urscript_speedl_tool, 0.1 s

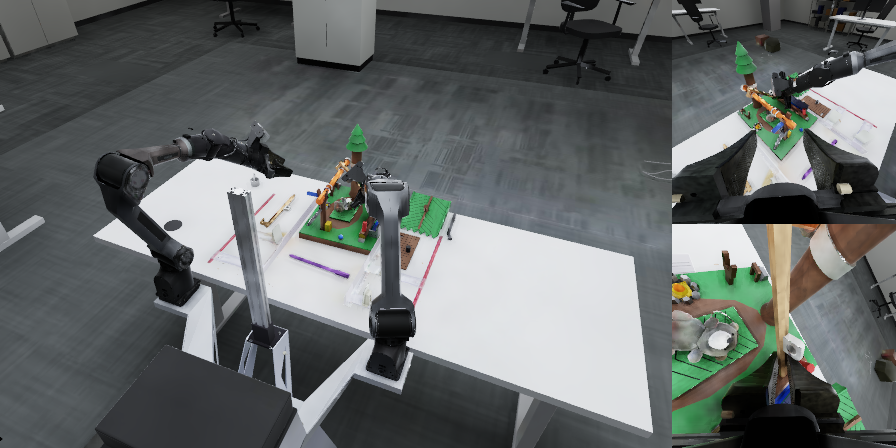R 105 844 1221, 3 71 70, 73 -49 47, 11. L -152 649 1078, 77 52 36, 42 0 -91, 59. Camera 926, 0 62 78, 100 1 0

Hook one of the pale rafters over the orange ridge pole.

speedl(in_tool([0.000, 0.000, 0.000, 0.00, 0.00, 0.00]), a=5) # right
rq_move(255) # right
speedl(in_tool([0.000, 0.000, 0.000, 0.00, 0.00, 0.00]), a=5) # left
rq_move(102) # left
